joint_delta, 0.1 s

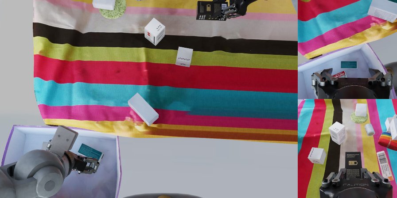R joints 20 68 -83 31 57 8 -67, 645 -124 73, 2 60 -80, 100 -4 -1, 32. L joints -3 -11 81 -133 -94 28 -42, 265 227 32, 28 -12 -95, -43 -90 -1, 91. Camera 100 48 1222, 25 0 -97, 0 -100 0

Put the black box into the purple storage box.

R500493527510473490498468 L496506497493498504500501
